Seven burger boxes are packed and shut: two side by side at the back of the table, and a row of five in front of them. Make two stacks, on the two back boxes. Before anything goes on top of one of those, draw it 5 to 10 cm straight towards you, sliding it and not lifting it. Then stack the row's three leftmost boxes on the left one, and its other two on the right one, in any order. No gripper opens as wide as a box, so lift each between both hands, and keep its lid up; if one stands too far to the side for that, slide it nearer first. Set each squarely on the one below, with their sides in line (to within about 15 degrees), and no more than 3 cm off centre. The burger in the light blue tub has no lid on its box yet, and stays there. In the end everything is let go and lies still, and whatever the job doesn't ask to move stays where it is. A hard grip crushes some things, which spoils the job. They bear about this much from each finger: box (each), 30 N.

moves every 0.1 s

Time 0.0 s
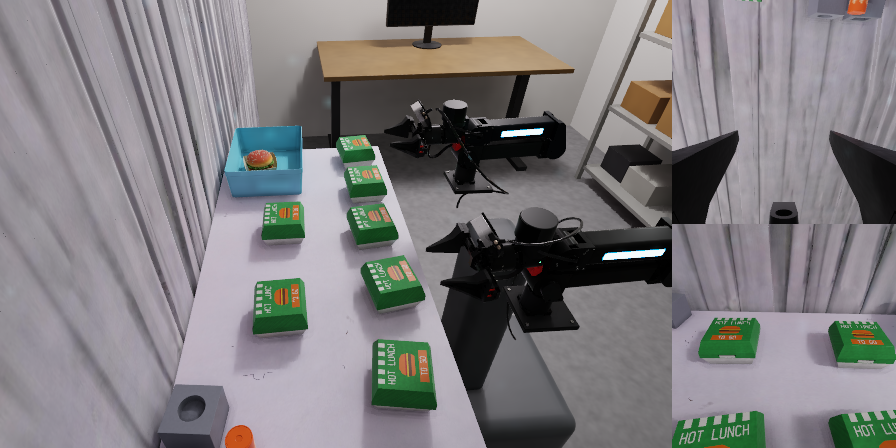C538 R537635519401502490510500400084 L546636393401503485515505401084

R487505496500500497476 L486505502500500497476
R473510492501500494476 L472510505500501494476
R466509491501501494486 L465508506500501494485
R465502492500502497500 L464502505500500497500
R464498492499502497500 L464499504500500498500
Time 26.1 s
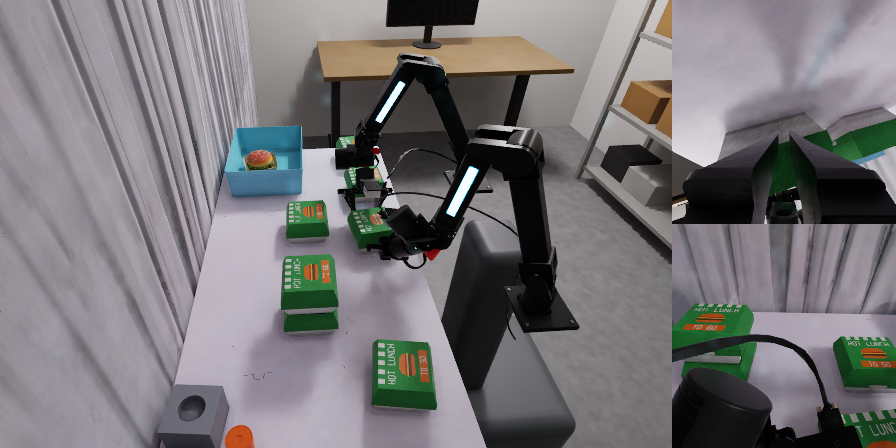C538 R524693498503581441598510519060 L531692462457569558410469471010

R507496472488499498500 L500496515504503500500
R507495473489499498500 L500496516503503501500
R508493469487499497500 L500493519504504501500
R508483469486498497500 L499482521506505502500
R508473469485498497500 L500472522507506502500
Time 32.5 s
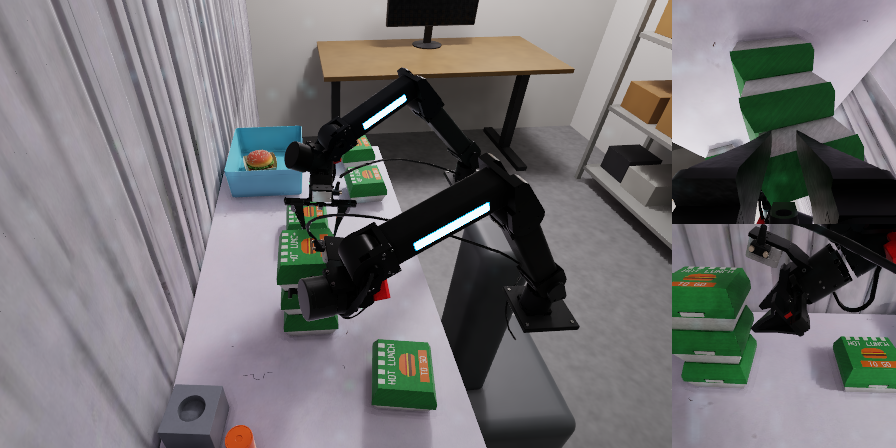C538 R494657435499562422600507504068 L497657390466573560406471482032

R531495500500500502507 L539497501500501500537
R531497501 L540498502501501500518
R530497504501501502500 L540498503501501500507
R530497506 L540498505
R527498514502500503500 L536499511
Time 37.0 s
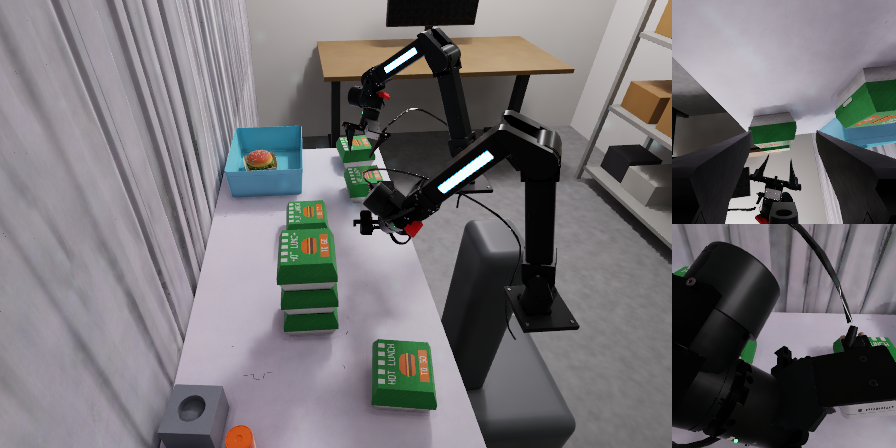C538 R521673563475588460595531510071 L530674468482567572402487488059

R501502508501500500500 L502502505
R501502507 L503502505
R501502507 L502503505
R502502507501500500500 L502503504
R502501504 L502502502
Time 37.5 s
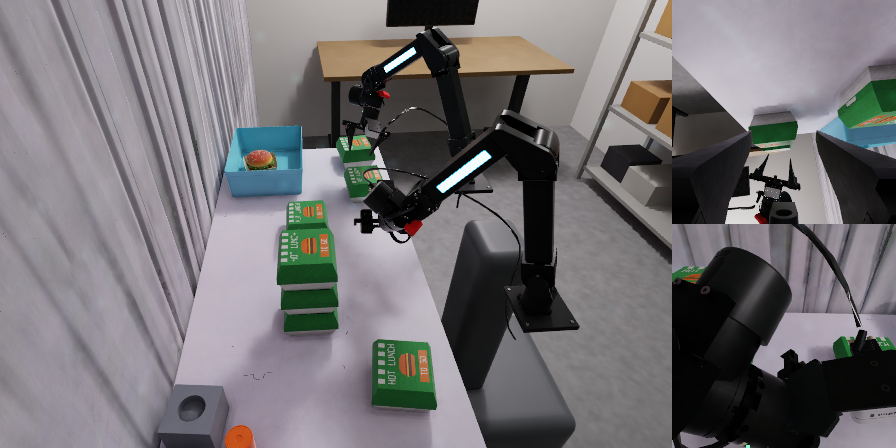C538 R521673567475589461594531510071 L531674470482567572402488487059

L501501501
hold
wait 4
R501513500 L501515500
R501526499 L501529500
R502536499 L501538500
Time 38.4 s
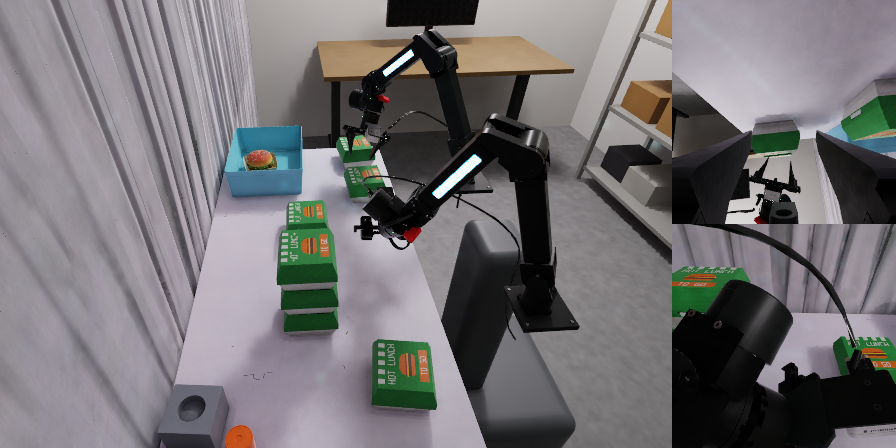C538 R522679567475589461595531510071 L531682470483568572401489488059

R501536500 L499536501
R500532496 L498532501
R500530492 L499530501
R501518481 L499518500
R502508472500502500500 L499507500
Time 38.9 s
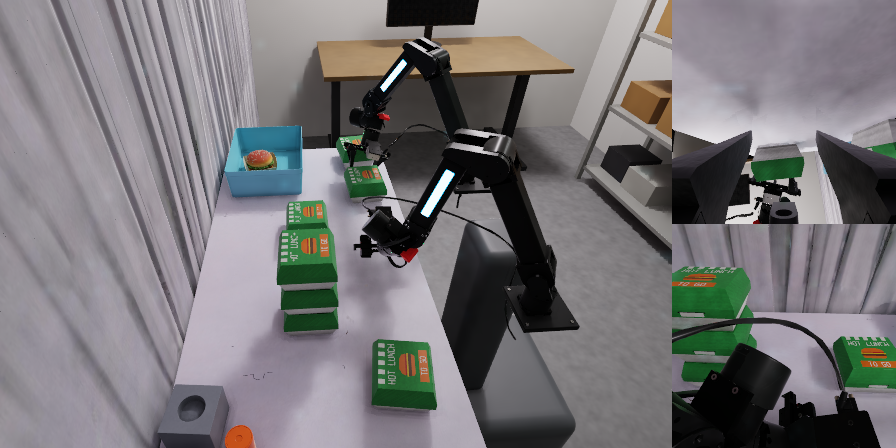C538 R523692562476589461595531511071 L531695470483568572401489488059

R504501466500505501500
R505500464500508501500
R505500462499507500500
R502500462499506500500
R502500462499504500500
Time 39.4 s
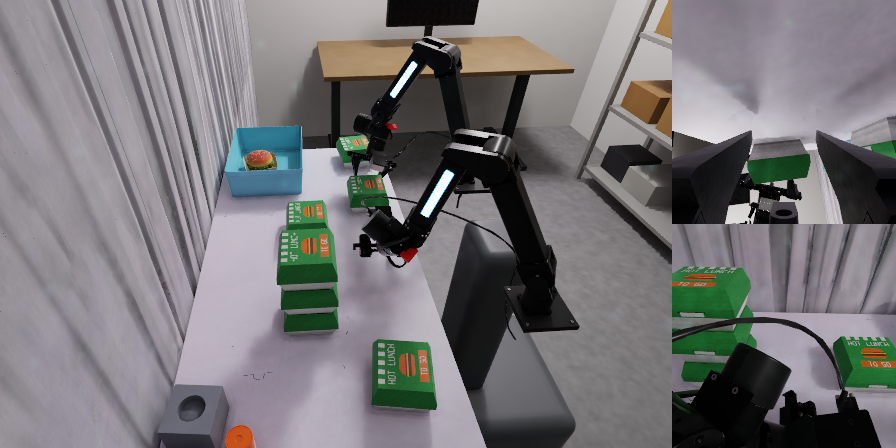C538 R526692545473589464595531504071 L531695471483567572402488487059

R502500461
R501500461
R501500461
R502500462
R502500462
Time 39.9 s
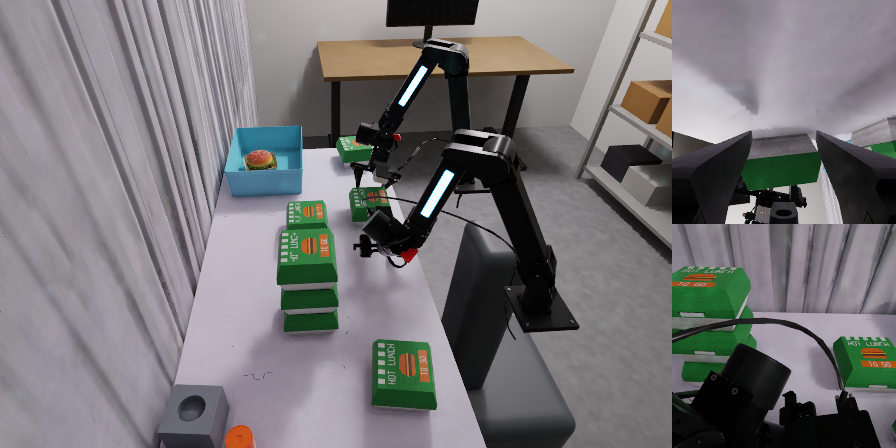C538 R527692527473589464595530504071 L531695471483567572402488488059

R502501461497501501460
R502501461495501501460
R501501462492500501460 L500499502501501500500
R501500461488500500471 L500498504
R502499465482498500483 L500494511503502501500
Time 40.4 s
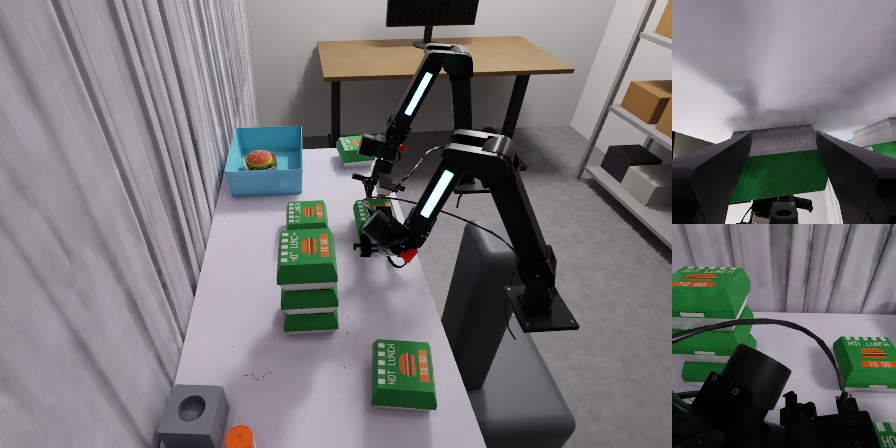C538 R529693511474586456595530502014 L531695471483567572401488488059

R503498469478497499494 L499490517505503502500
R503496473476496499500 L499488521506504502500
R503495473476495500500 L499488521506504502500
R500483474479494502500 L499479520507504502500
R500471474481494502500 L499468520507505502500
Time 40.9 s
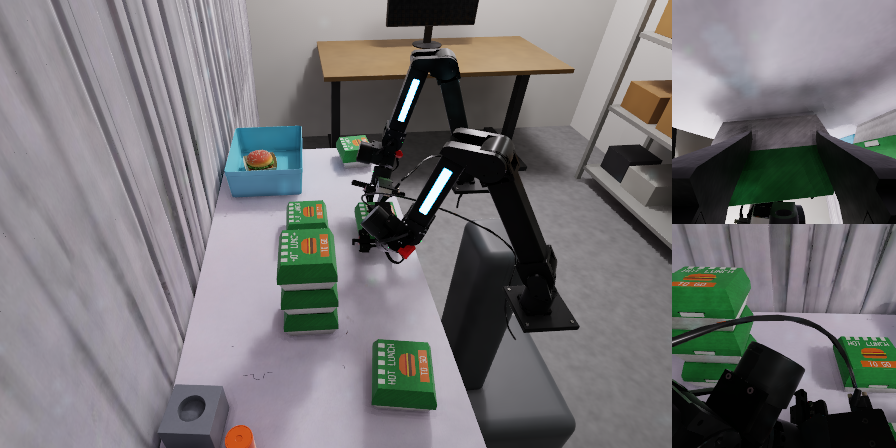C538 R528694506476577440596528498011 L530693475483565574401487489059

R500460475483495502500 L499459518507505502500
R502455475484495501500 L501455518508505502500
R505465475484495500500 L503465517508506502500
R507477475484495500500 L504477517508506501500
R508484475484495500500 L505483517507506501500
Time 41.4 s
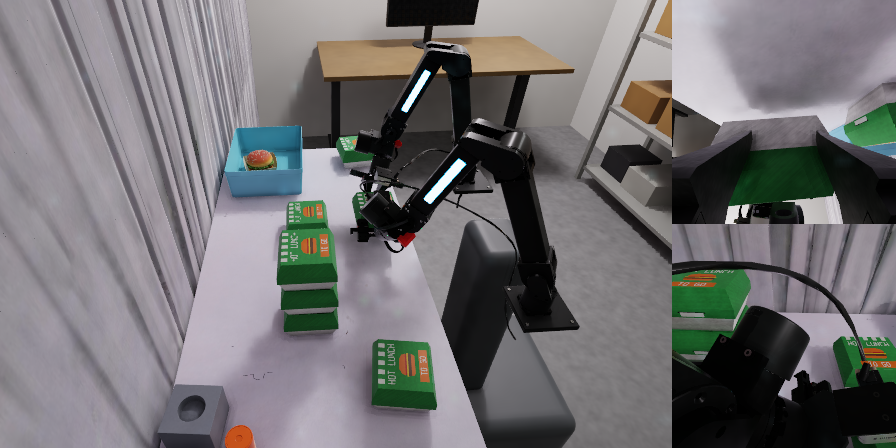C538 R527686506476576440596529498011 L529685475482566573402487488059

R506484475484495500500 L504483518508506502500
R506484475484495500500 L504483518508506502500
R506484475484495500500 L503483518508506502500
R506483475484495501500 L503482518508506502500
R506483475484495501500 L503482518508506502500
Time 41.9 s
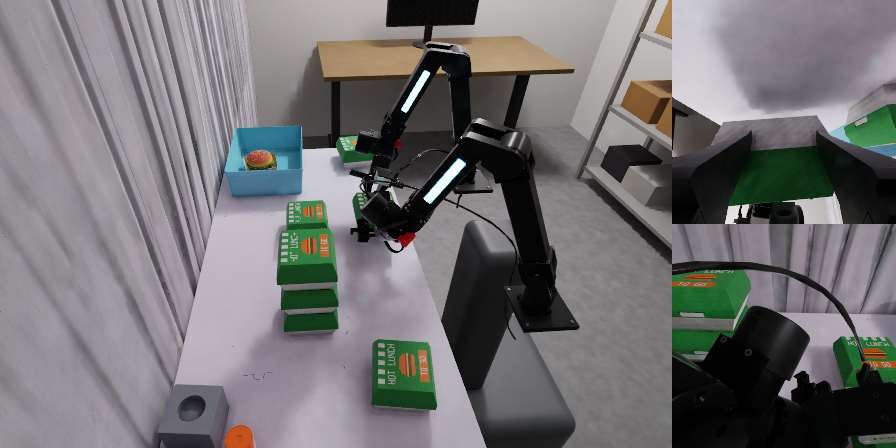C538 R527686506476576440596529498011 L529685475483566573402487488059

R495474476484495501500 L493473520507506502500
R484465478484494501500 L483464523506506502500
R478459478484494501500 L476458524506506503500
R480460477484494499500 L479459524505506502500
R481462476484494498500 L480462524505506500500
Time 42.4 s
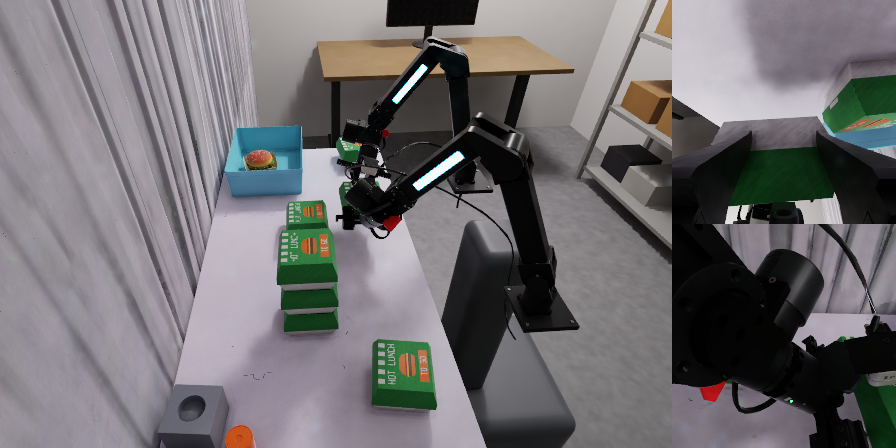C538 R515677508475576440595530498011 L518676477482568571402487487059

R480464475484494499500 L479464525505507500500
R478468474484494499500 L477468525506507501500
R476471473484494499500 L476472525506507501500
R474477471484494499500 L474477524507507501500
R473480469484494499500 L473481523507507501500
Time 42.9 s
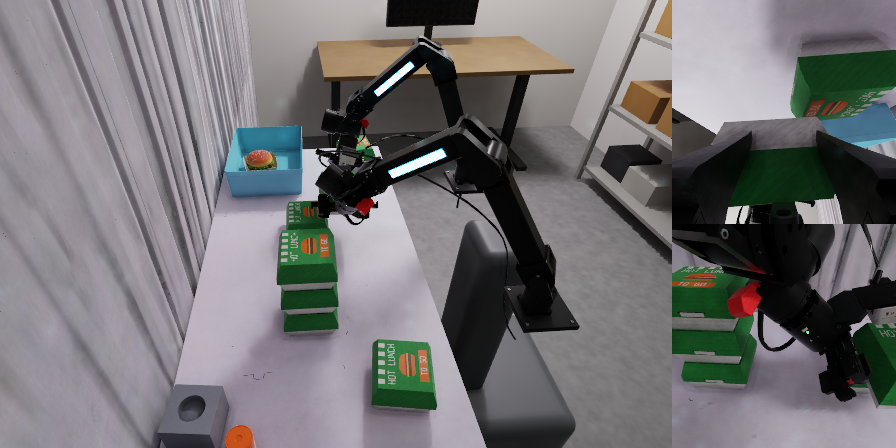C538 R500671509475576440595530498011 L502669478482571568402487488059

R472484467484493499500 L473485523507507500500
R472485467484493499500 L474486524508507500500
R473486467484493498500 L475486525508507500500
R475485466484494498500 L478486525508507500500
R487485466484494498500 L490486525509507500500
